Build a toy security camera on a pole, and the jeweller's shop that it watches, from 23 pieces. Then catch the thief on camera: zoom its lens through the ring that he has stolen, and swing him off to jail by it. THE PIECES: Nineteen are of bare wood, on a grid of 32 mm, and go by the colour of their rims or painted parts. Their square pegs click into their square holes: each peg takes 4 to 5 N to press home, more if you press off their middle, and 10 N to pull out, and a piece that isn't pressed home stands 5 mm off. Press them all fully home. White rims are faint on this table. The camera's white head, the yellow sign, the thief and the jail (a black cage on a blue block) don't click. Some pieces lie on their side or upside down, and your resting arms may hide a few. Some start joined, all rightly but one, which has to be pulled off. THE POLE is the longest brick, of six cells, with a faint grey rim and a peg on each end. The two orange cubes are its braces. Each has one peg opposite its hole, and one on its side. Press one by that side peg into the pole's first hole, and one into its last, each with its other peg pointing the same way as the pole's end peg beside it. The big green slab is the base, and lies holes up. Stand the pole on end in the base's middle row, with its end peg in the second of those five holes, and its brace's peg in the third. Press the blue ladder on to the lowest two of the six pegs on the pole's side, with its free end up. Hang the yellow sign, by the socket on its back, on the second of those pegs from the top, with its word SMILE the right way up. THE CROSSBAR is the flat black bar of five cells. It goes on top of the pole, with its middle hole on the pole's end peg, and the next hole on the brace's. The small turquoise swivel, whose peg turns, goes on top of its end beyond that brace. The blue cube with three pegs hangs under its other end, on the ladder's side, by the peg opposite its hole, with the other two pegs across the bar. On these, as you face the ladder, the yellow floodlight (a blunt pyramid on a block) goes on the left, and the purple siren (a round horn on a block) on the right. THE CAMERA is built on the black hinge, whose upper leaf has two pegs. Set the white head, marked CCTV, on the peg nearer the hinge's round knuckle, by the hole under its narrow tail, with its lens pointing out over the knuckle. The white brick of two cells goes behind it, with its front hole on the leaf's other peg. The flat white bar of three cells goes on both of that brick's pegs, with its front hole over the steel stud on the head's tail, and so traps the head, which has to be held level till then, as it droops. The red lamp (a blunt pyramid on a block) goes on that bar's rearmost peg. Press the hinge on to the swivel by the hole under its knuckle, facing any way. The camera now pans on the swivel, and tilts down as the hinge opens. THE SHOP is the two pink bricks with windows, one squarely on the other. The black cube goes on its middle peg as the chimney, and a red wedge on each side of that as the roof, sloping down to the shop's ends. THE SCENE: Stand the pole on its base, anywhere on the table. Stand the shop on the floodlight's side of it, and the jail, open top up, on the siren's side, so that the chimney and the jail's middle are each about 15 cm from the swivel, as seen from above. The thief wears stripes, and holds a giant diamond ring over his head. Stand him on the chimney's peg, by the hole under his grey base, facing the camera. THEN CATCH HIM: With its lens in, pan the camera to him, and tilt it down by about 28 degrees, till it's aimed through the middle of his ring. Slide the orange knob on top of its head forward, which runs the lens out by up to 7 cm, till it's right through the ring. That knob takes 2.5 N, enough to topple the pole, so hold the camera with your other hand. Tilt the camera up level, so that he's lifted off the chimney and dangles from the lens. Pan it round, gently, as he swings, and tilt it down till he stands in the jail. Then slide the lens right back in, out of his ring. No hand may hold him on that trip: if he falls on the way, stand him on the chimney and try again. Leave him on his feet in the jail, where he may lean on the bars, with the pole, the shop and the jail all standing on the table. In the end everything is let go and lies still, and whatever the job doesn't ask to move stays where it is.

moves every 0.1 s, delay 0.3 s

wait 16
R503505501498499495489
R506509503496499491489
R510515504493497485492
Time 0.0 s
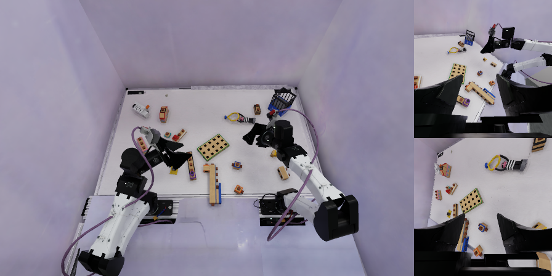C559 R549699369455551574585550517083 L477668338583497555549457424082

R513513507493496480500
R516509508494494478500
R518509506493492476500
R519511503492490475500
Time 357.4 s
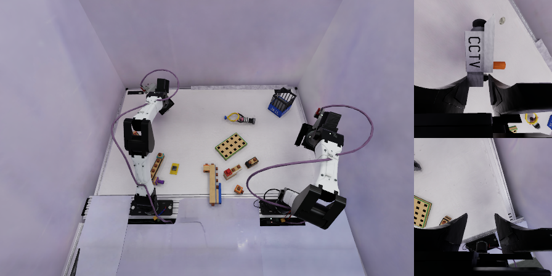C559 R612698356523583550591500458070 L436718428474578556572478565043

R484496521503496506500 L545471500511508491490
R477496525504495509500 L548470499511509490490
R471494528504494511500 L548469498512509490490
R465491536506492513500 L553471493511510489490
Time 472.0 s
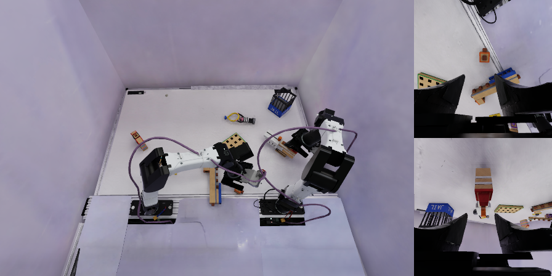C559 R600710367483597514429498429070 L530717320543588479452502412072

R495491501 L501514484496505501500
R495491501 L501511484496505501500
R495491501 L501509484496505501500
R495491501 L500506484496505501500
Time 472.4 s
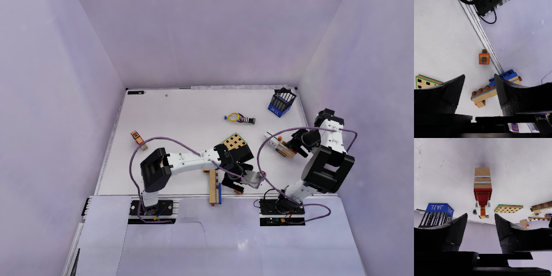C559 R600710367482597514429497429070 L531719319543588479452503413072

R496491501 L500505485496505501500
R497494501 L499505485495505502500
R499497500 L499505484495505502500
L499505484495505502500
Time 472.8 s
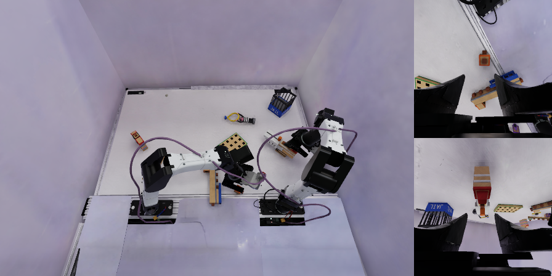C559 R599709367482597514430498429070 L532720319543588479451503413072

L499505484495505502500
L499504484495505502500
L499504484496505502500
L499504484496505502500
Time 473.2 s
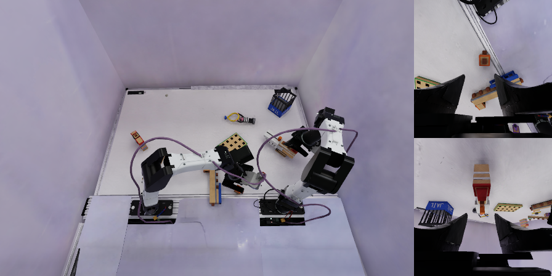C559 R599708367483597514429498429070 L532721319543588479451503413072

L499504484495505502500
L499504485495505502500
L499504485496505502500
L499504485496505502500
L499503485496505501500
L498503485496505501500
L499503485496505501500
L499503485496505501500
L499503485496505502500
L499503485496505501500
L499503485496505501500
L499503485496505501500
L498503485496505502500
L498503485496505502500
L498503486496504502500
L498503488496504502500
L498503489496503502500
L497503489496503502500
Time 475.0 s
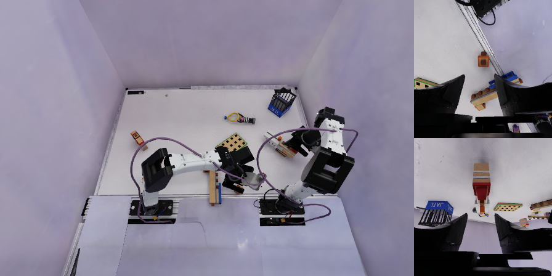C559 R599707367482597515429498429070 L532721318543588478450503413072

L501514488497503502500
L505523488497502502500
L505524488497502502500
L506525488497501501500
L506521489
L507518490
L506514491
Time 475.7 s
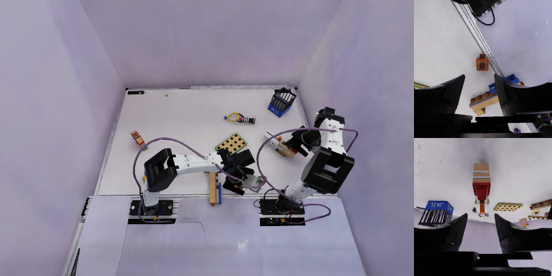C559 R599707367482597515429498429070 L533726317542588477449502414072

L505513491
L504512491
L503512490
L502514490
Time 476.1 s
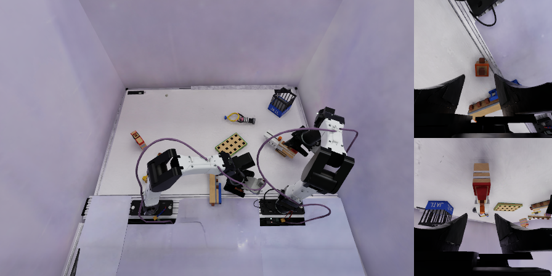C559 R599707367482597515429498429070 L534730316543587477450502414072

L501514490
L501514491
L500511491
L500508492
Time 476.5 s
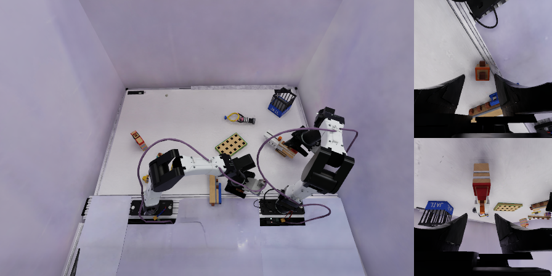C559 R599707367482597515429498429070 L535733315543587477450502414072

L499506492
L499505492
L498505492
L498505492498501503500
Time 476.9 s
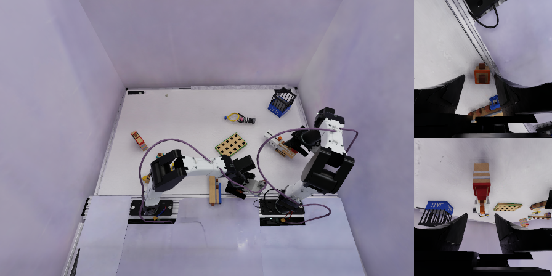C559 R599707367482597515429498429070 L536735315543587477450502414072

L498505492498501503500
L498505492498501503500
L498504492
L498503492
L498503493
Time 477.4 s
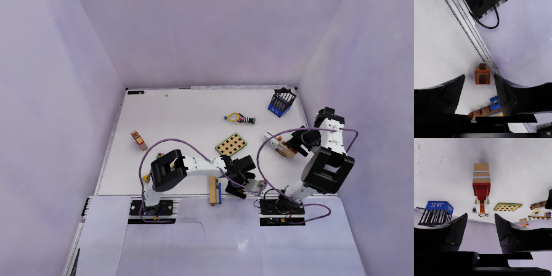C559 R599707367482597515429498429070 L536735315544587477450502413072

L498501495
L499500498
hold
hold
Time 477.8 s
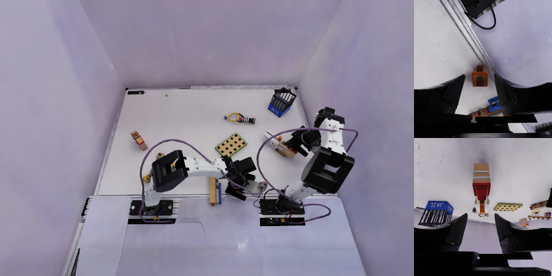C559 R599707367482597515429498429070 L536736314542587476449501414072

hold
L500499499500500500460
L500498499500500500460
L500499499500500500460
L500499501500500500466
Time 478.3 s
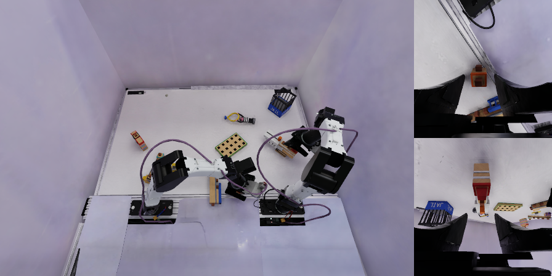C559 R599707367482597515429498429070 L536736313542588476449500414067

L500499502501500500469
L500499502501500500470
L500499502501500500470
hold
